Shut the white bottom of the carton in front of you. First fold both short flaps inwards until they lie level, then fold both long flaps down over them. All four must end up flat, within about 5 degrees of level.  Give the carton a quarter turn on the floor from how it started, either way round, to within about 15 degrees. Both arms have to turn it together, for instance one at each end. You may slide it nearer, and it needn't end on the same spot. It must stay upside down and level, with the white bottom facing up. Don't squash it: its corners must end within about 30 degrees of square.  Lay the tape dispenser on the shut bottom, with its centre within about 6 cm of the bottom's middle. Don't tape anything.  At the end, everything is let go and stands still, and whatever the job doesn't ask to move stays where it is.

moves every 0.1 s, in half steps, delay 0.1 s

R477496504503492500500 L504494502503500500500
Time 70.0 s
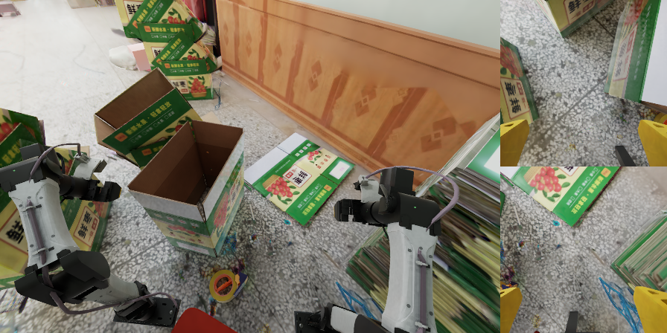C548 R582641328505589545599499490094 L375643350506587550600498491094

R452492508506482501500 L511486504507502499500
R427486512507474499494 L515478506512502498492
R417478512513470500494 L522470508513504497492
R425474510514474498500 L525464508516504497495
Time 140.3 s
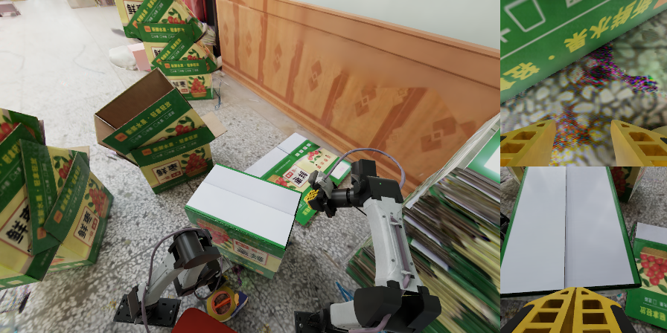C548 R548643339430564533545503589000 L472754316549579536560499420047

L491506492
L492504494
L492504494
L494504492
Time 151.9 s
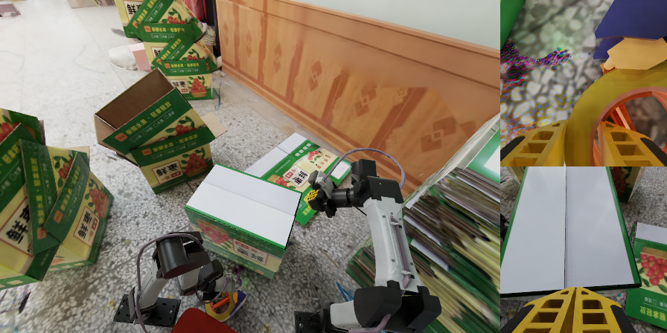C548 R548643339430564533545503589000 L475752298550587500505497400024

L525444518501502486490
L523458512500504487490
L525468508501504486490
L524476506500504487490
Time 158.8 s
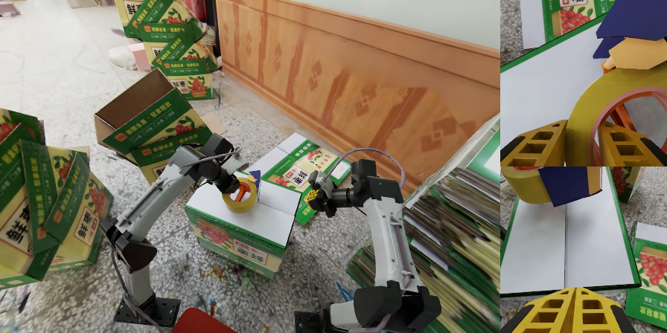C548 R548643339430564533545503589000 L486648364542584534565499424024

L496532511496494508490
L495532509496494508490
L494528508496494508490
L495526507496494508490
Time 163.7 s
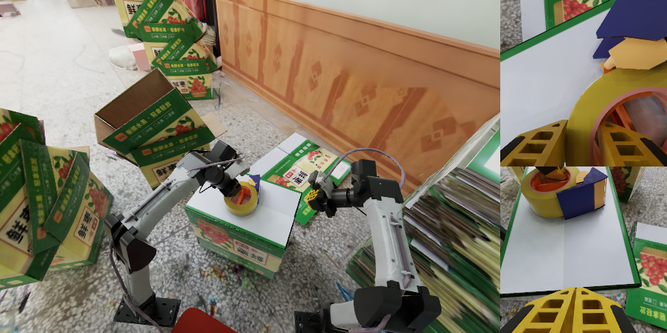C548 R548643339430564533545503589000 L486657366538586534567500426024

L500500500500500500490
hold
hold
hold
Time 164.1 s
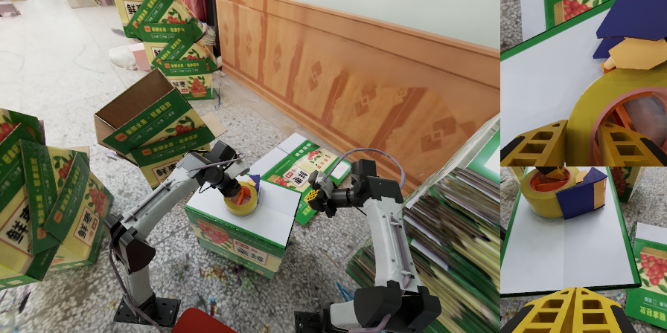C548 R548643339430564533545503589000 L486657366538586534567500426024

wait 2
L500502500
L500504500500500500508
L500504500
L500504500500500500514
L500504500
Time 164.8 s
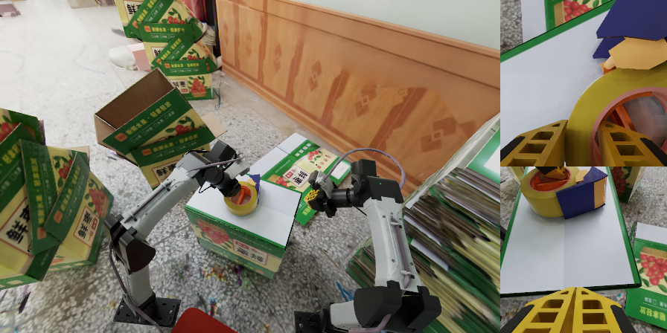C548 R548643339430564533545503589000 L486657366538586535567500426026

L499506498498500501493
L497508497498500501486
L496508498500500503493
L496508498
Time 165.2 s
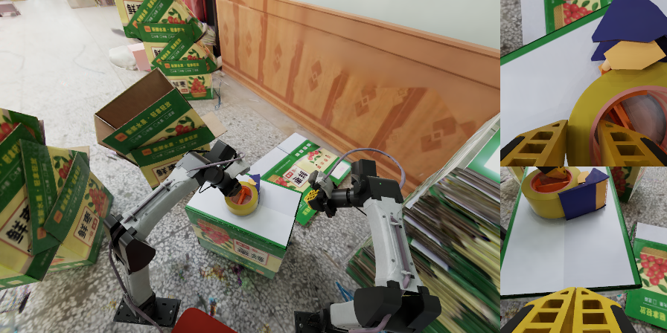C548 R548643339430564533545503589000 L486657366539585535567500425024

L496508498
L496508498
L496508498498500501512
L496508498498500501512
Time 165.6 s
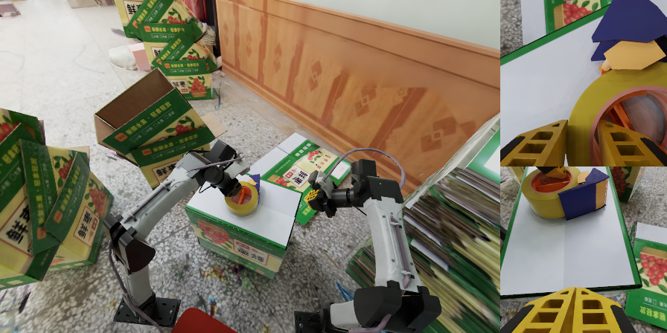C548 R548643339430564533545503589000 L486657366539585535567500425027

L497506500498500501506
L500506500
L500504500
L500504500
L501492502503500500500
L503480503507500496500
L502458506514500491500
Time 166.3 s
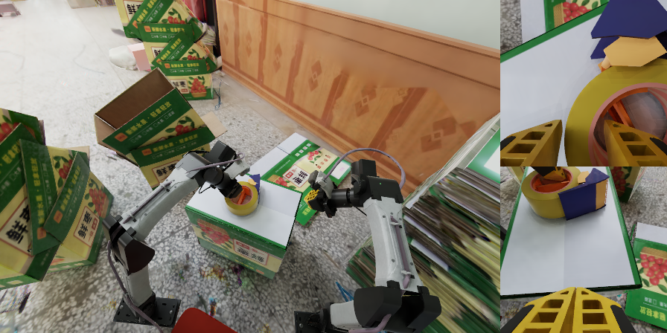C548 R548643339430564533545503589000 L486657366539585535567500425035

L501442507518498487500
L498430501520500486500
L496428498517500486500
L484434484511500488500
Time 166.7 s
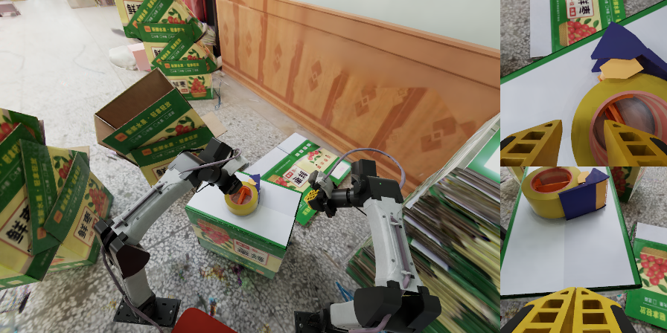C548 R548643339430564533545503589000 L486649367545579542567502426035

L478432474508500488500
L465428459504500489500
L456428448499500490500
L459438454498500491500
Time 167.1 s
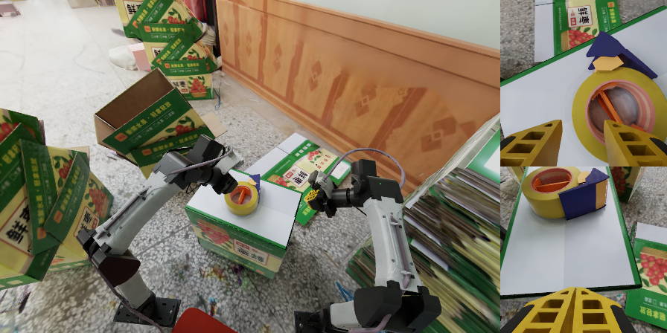C548 R548643339430564533545503589000 L482640361547576544566502425035

L466442463498500491500
L481460480498500491500
L492474494501500492500
L498484501
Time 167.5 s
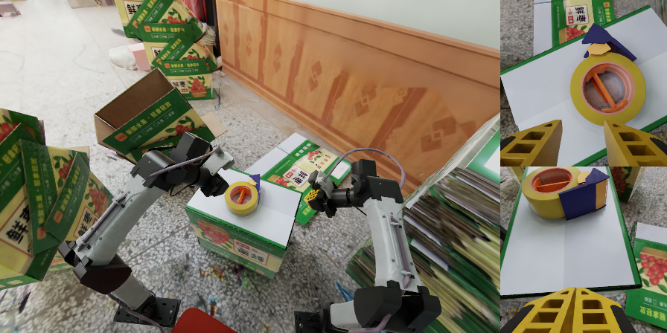C548 R548643339430564533545503589000 L477633355549576543566499425035

L498488501
L498490504
L498490504
L500490503
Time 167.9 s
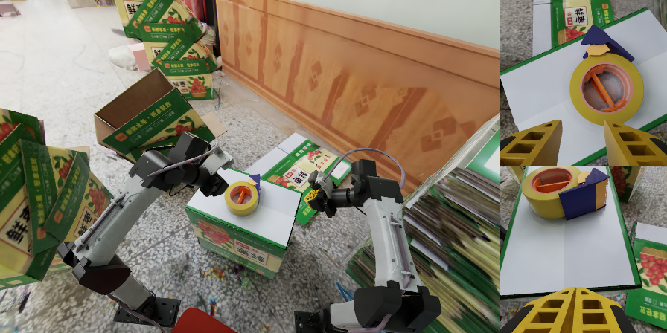C548 R548643339430564533545503589000 L477633355550576542566498425035

L501490502
L501492502
hold
hold
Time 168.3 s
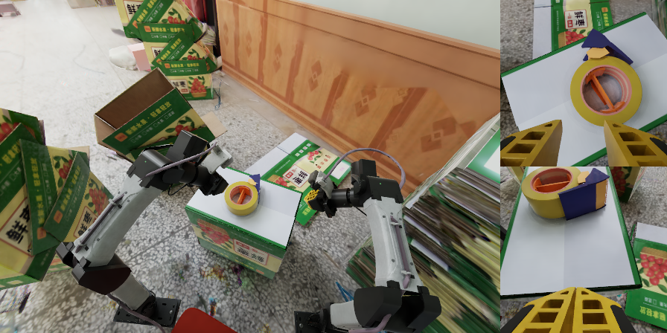C548 R548643339430564533545503589000 L477631355551574543566498425035

hold
hold
hold
L498504501
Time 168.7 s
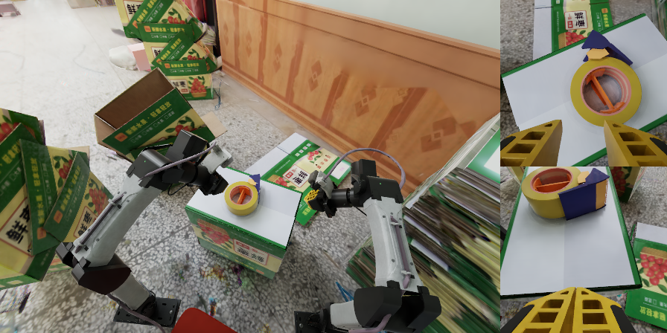C548 R548643339430564533545503589000 L477631355551574543566498425035

L498504501
L498504501
hold
hold
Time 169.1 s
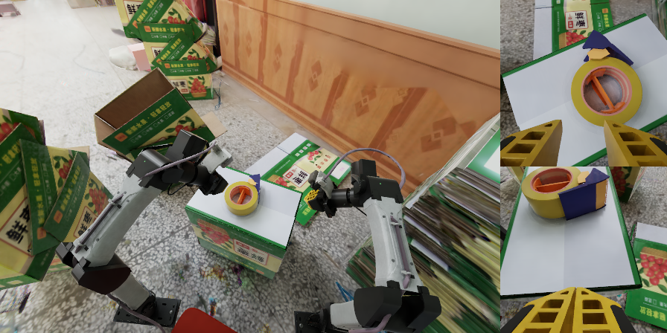C548 R548643339430564533545503589000 L477631355551574543567498425035

hold
hold
hold
hold
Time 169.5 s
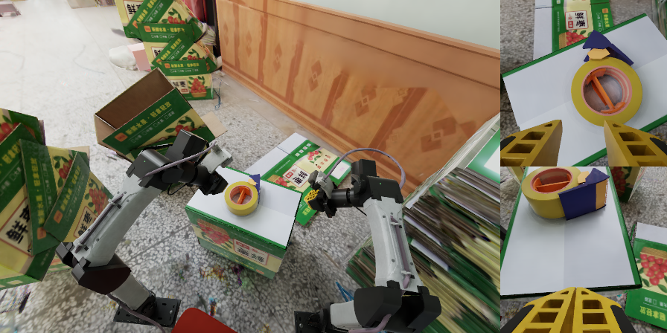C548 R548643339430564533545503589000 L477631355551574543567498425035

hold
hold
hold
hold
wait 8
done
